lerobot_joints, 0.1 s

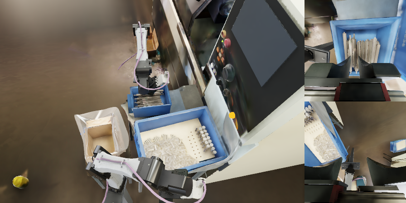R joints -10 85 109 -88 -5 -11, 268 -440 310, 46 0 -89, 3 -100 1, 87. L joints -79 90 67 -70 -28 -95, 98 156 104, 45 14 -88, 27 -96 -2, 25. Camera 216 -602 1223, -8 53 -85, 99 15 0
{"right_j1.pos": -10.0, "right_j2.pos": 84.5, "right_j3.pos": 109.5, "right_j4.pos": -88.0, "right_j5.pos": -4.7, "right_j6.pos": -10.8, "right_grip.pos": 100, "left_j1.pos": -78.9, "left_j2.pos": 90.5, "left_j3.pos": 66.8, "left_j4.pos": -69.9, "left_j5.pos": -28.3, "left_j6.pos": -94.8, "left_grip.pos": 28}

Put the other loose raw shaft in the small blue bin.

{"right_j1.pos": -10.0, "right_j2.pos": 84.5, "right_j3.pos": 109.5, "right_j4.pos": -88.0, "right_j5.pos": -4.7, "right_j6.pos": -10.8, "right_grip.pos": 100, "left_j1.pos": -78.9, "left_j2.pos": 90.5, "left_j3.pos": 66.8, "left_j4.pos": -69.9, "left_j5.pos": -28.3, "left_j6.pos": -94.8, "left_grip.pos": 28}
